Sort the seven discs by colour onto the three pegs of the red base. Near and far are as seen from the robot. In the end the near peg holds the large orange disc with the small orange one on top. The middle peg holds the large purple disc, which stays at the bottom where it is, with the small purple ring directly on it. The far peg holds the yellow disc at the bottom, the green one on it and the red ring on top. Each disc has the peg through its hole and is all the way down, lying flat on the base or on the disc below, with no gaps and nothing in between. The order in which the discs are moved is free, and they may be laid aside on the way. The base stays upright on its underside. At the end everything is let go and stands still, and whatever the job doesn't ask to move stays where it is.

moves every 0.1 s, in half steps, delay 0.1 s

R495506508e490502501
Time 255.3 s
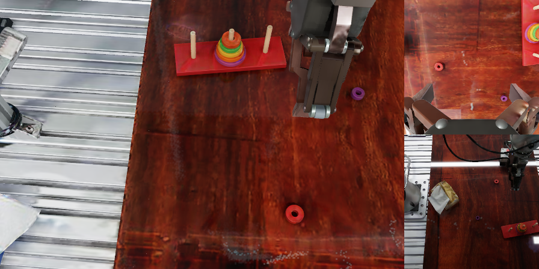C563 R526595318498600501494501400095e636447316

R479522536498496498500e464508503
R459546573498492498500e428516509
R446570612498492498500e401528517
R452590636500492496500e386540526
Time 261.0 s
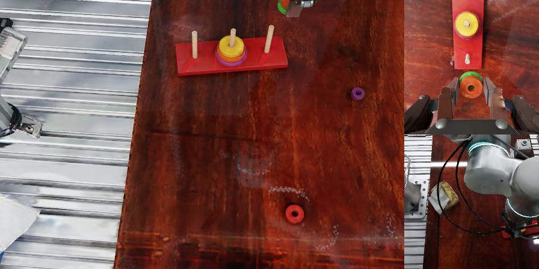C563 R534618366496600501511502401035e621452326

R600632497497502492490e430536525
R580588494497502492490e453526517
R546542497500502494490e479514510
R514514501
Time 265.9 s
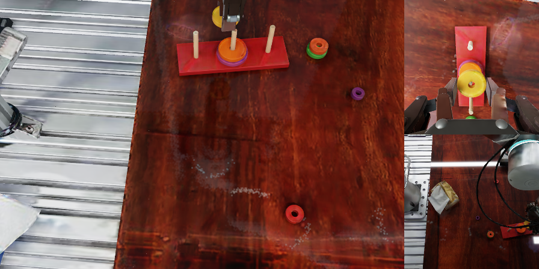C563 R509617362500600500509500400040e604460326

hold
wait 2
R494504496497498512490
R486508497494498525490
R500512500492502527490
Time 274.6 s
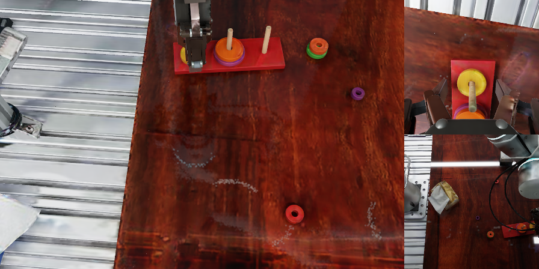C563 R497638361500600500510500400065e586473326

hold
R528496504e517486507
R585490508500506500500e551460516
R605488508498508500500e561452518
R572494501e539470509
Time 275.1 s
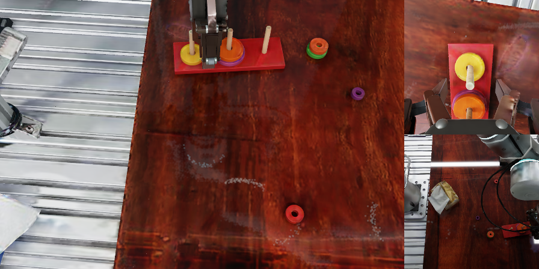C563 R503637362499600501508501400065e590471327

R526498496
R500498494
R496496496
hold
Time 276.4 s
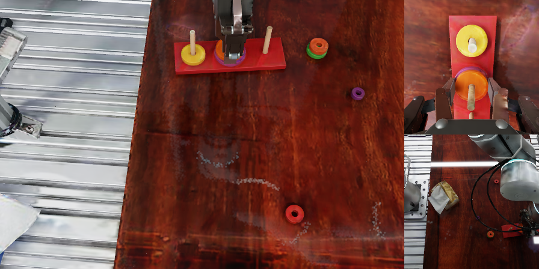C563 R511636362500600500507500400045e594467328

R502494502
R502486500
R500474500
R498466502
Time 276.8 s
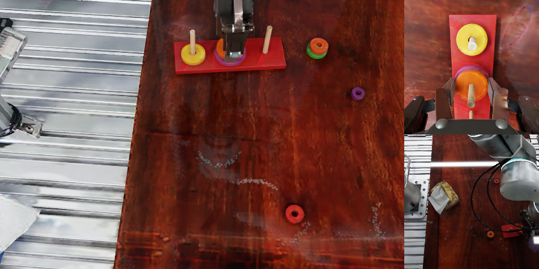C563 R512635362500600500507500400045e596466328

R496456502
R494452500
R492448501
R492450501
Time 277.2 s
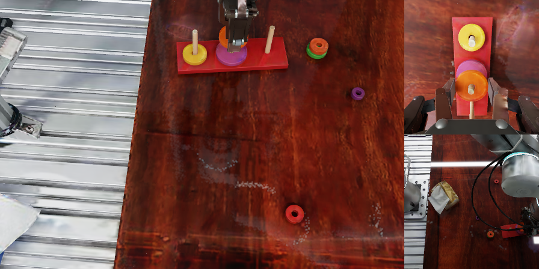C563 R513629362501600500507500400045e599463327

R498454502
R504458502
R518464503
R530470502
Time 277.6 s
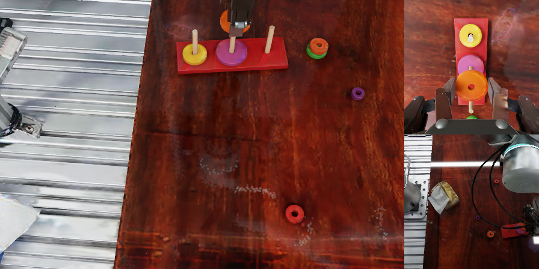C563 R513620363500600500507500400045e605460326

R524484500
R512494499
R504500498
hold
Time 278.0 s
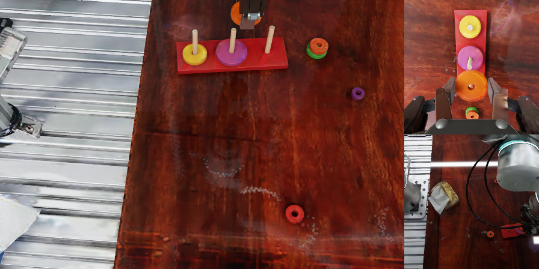C563 R516617363500600500506500400045e609457326

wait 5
R512502501497500510490
R522504502493500521490
R538508503493502517490
R544512501493502519490
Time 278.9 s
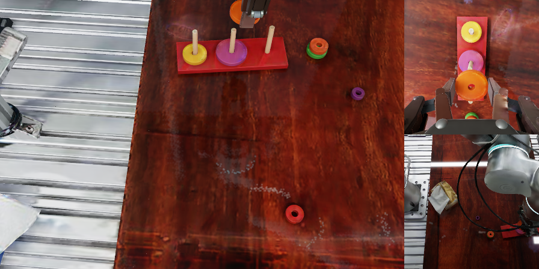C563 R517617363490599498508498400045e614455327

R536510497492502525490
R540512499491504519490
R536512499491502519490
R528508498492500523490
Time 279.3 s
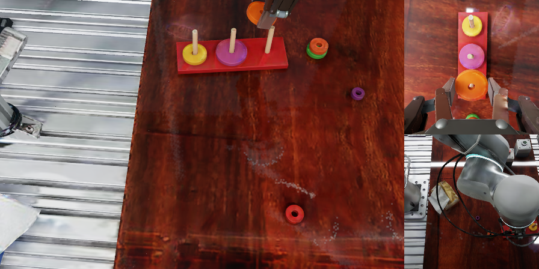C563 R523618364474596493509495401045e620453330

R530510500491504521490
R526510498493504517490
R522510496493502515490
R518508495493500513490
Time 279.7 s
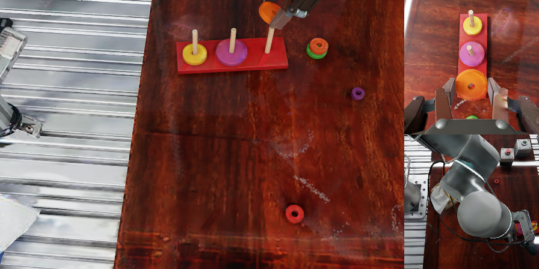C563 R527619365460591489510492401045e625453335

R514506499495502510490
R502506500496502506490
R498510496
R496510496
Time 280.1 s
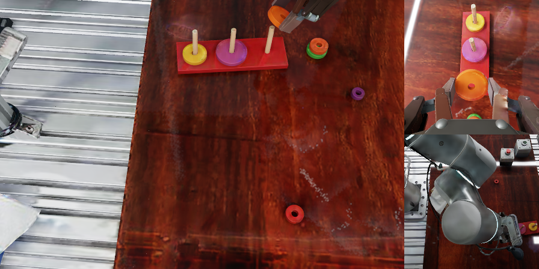C563 R530621364455588486510490401045e628454340

R494508496
R492508499
R492508499
R492508497
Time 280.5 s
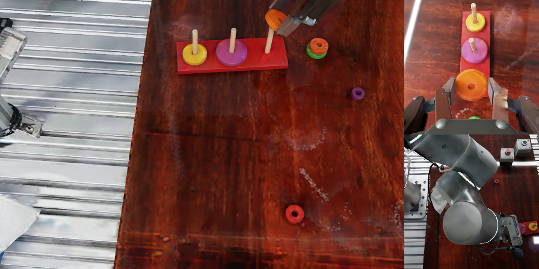C563 R529622364455588486510489401045e626455341

R492506497
R494504496
R494504496
R492504497
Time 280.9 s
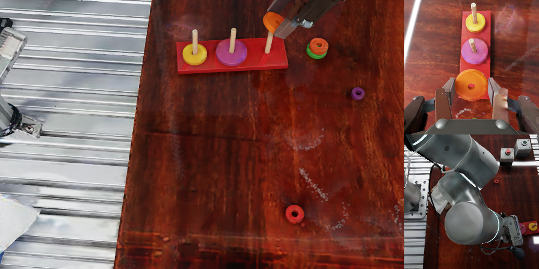C563 R529623364455588486510489401045e625455342

R494504496
R494504498
R494504498
R494504498502502494490
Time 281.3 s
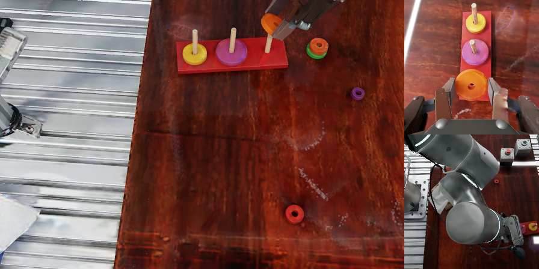C563 R528624364455588486510489401045e624456341

R494502496505502488490
R496502496507498481490
R500502498509496479490
R498500506510498477490
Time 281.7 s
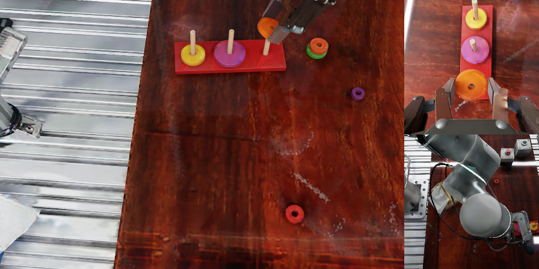C563 R527625362462592488508490401045e621455337

R500502506510500475490
R499500508510498473490
R495498508510498471490
R489496509512500471490
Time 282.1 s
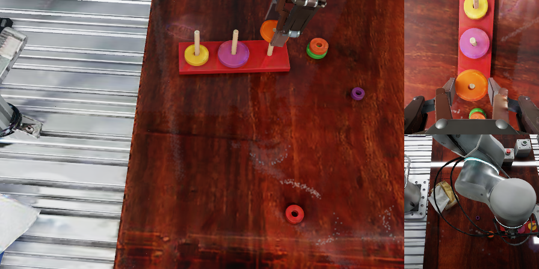C563 R529626362484598494507495400045e615455328

R484496507512500469490
R484496505507498483490
R476494506
R494498506
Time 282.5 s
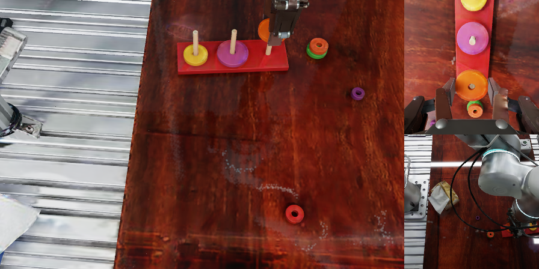C563 R527625363500600499507499400045e609457324

hold
hold
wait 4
R496510500
R496518500
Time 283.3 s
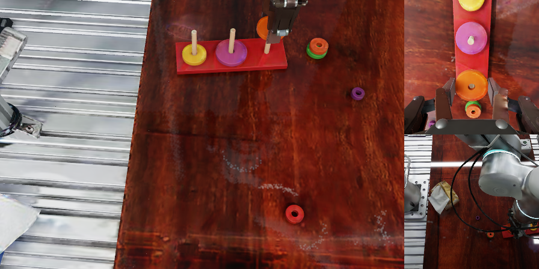C563 R527625363499600500507500400045e609457324

R500524500
R502524500
R502522500
R500520500
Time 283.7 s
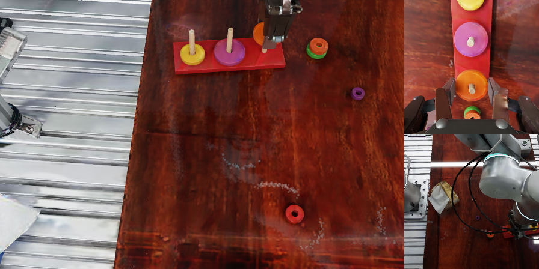C563 R526629364499600500507500400045e606459325

R500518500
R500512500
R502510500
R500510500
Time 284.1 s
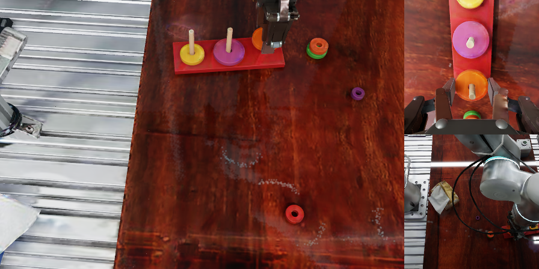C563 R526632364500600500507500400045e604460325

R502512500
R502512500
R502510498
R502510498
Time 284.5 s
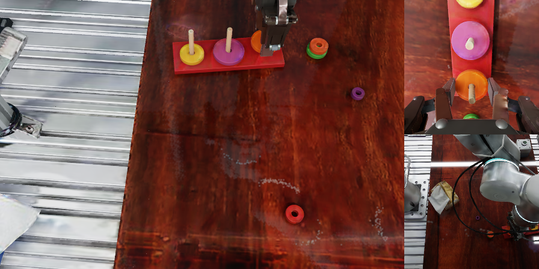C563 R526634364499600500507500400045e602461325

R502508498
R502508498
R502508498
R502508500
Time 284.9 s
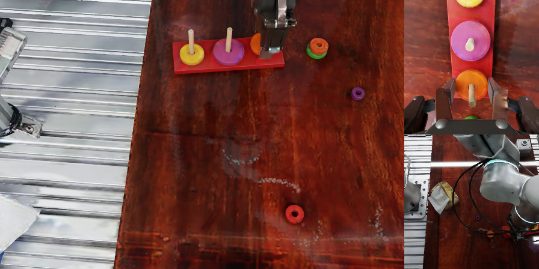C563 R526635364499600500507500400045e601462325

R502506500
R502506500
R502506498
R502508498
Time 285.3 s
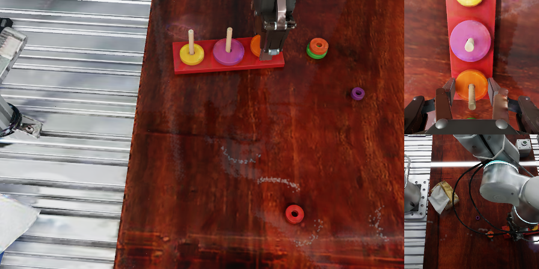C563 R526636364499600500507500400045e600462325

R502508498
R504508498
R502508498
R502506498
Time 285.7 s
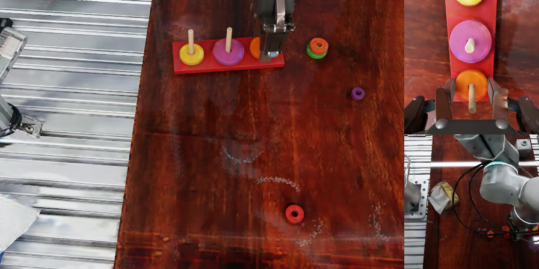C563 R526638364499600500507500400045e599463326

R502504498
R502500500
hold
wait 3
R500500500500500500516
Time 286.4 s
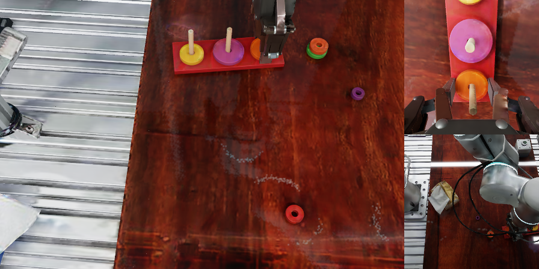C563 R526638364500600500507500400045e599463326

R500500500500500500516
R500494500500500498516
R500488500500500498510
R494488500
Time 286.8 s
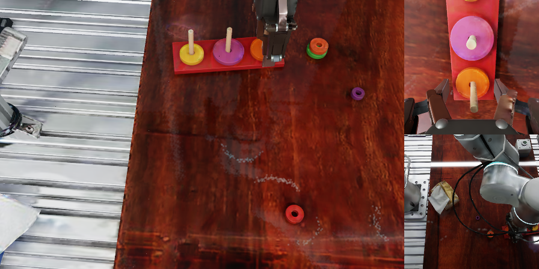C563 R527638363501600499507499400061e599463326

R494494502
hold
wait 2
R529502506e514492505
R593508513502498500500e543478517
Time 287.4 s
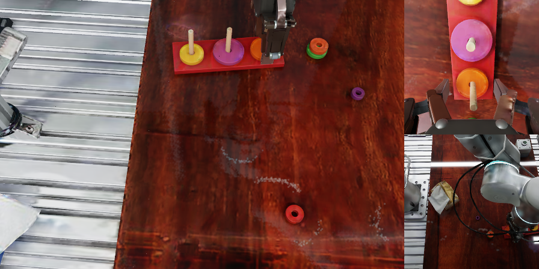C563 R526637364500600500507500400061e601462326

R653514513e570466525
R654516501498498496500e564470519
R592512493e535484509
R530504494
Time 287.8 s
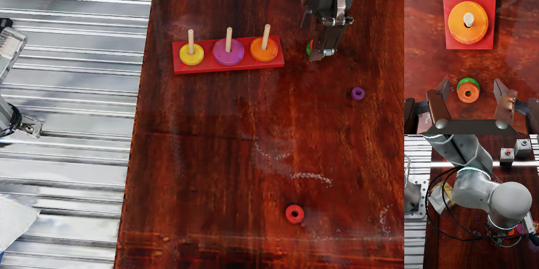C563 R546638367499600501509501400061e610458329

hold
hold
hold
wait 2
R500500500500500500460
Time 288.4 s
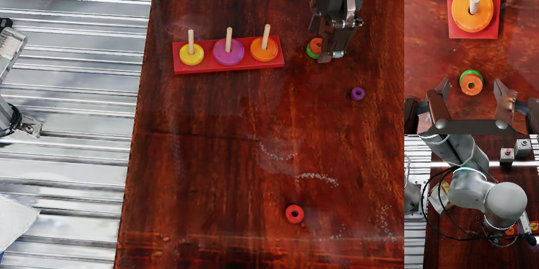C563 R549639366500600500510500400061e611457330

R500500500500500500460
R500500500500500500460
R500500500500500500460
R500500500500500500471
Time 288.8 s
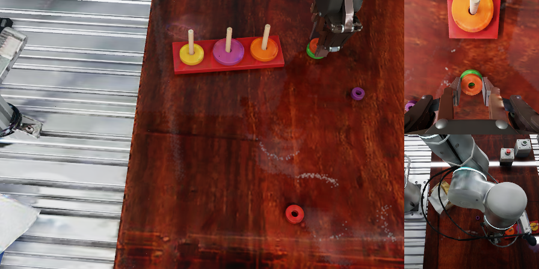C563 R549638366500600500510500400030e611457330

R500500500500500500471
R500486500500500500471
R500472500
R488462501500500502490
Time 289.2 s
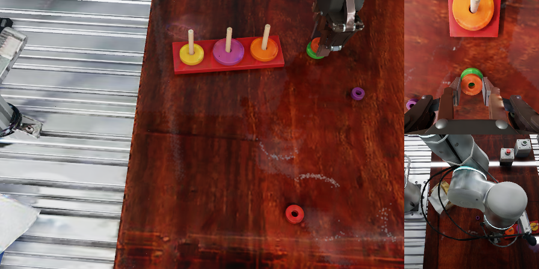C563 R550637366500600500510500400030e613456329

R478460500498500506490
R464456501495502516490
R458454501494502527490
R460454501492502531490
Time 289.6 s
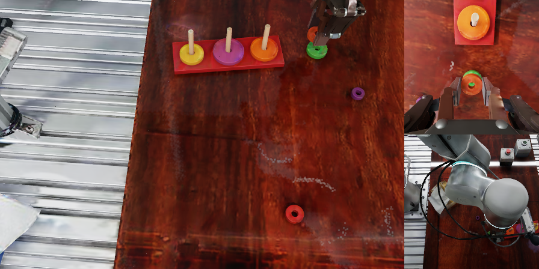C563 R545630366493600498510499401030e619454329

R470458496490502531490
R472462496490502531490
R470464496490502529490
R468474496492502523490
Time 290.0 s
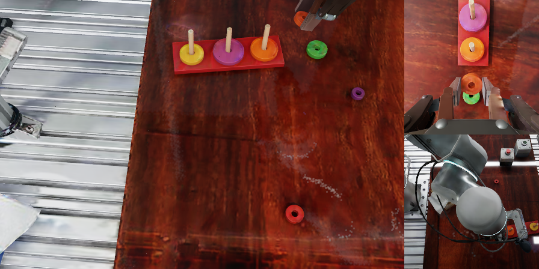C563 R539622365471595492511495401030e628452332

R464482499493502519490
R474492496497500510490
R478500496497502508490
R478504496497500510490
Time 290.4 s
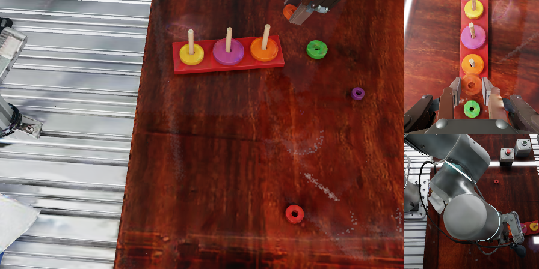C563 R535619365461592489511493401030e631452335

R478508498497500508490
R480506497496502506490
R482506495496502506490
R486508497
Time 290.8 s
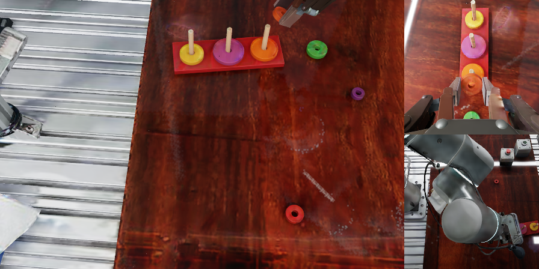C563 R531620365456589488511492401030e629453339

R488510497
R490508497
R490510495
R490510495
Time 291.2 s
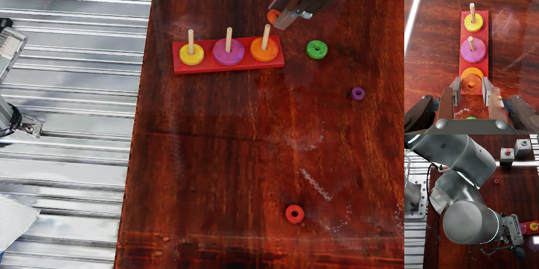C563 R529621365454588487511491401030e627455341

R492508495
R492506497
R492506497
R494506496
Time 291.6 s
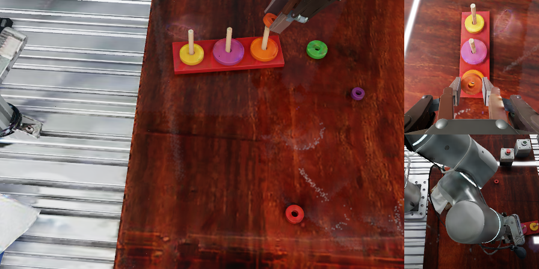C563 R527623364454588487511491401030e626456342

R496506496
R494506498
R496504498
R496504498
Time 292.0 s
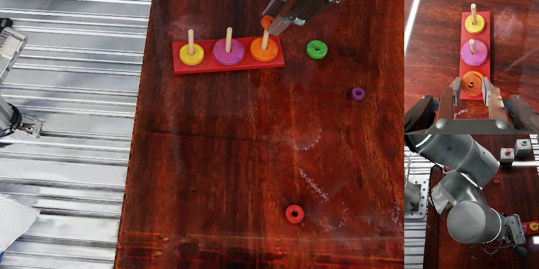C563 R527624364454588487511491401030e624456343

R494504498
R494504496502500494490
R494502498503500488490
R496502498507498481490
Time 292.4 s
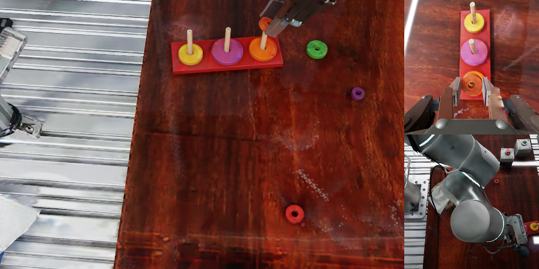C563 R526624364457589487510491401030e622456341

R498502502508498477490
R498500502510498475490
R500500506510498475490
R498500506510498473490
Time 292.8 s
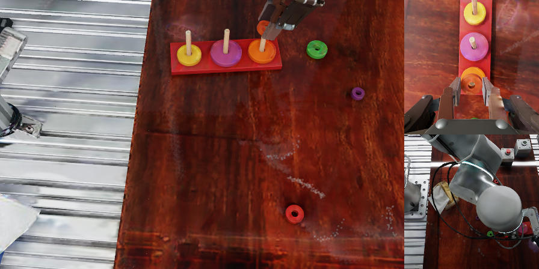C563 R525625363470595491509493401030e618455333

R495498508510500473490
R489496509510498471490
R488496507512500467490
R480494507509500481490
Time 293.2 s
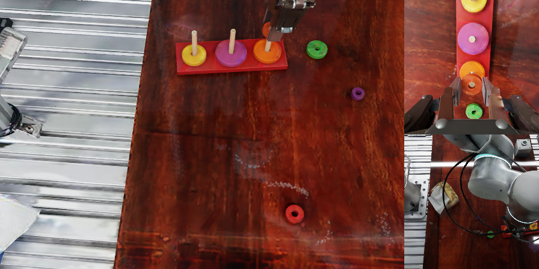C563 R528625363492600497509497400030e613456327

R476494502
R494500504
hold
hold
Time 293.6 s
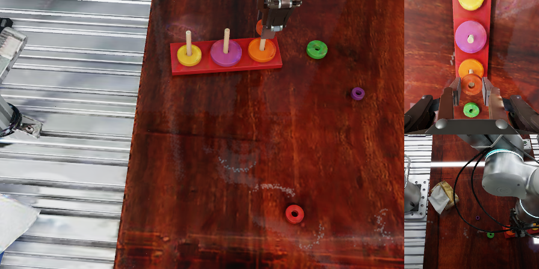C563 R525625364500600500509500400030e609457325

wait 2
R502508500
R504516500
R508520499
R510516499
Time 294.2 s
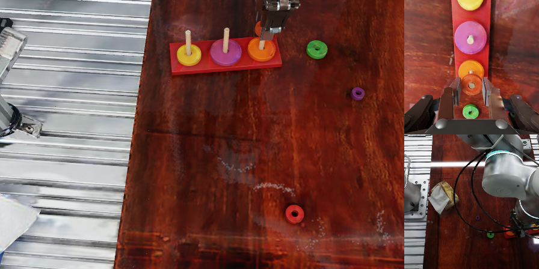C563 R525626364500600501509501400030e608458325

R508516497
R506516500
R508516499
R506516500
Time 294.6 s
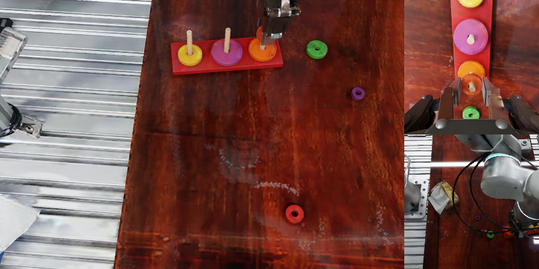C563 R526629364500600501509501400030e606459325

R506514500
R506514500
R506512498
R506512498
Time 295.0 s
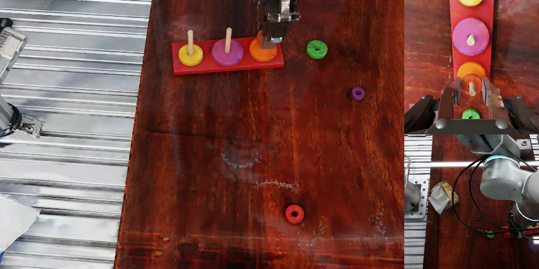C563 R526631364500600501509501400030e604460325

R506510500
R504508500
R504508498
R502508500
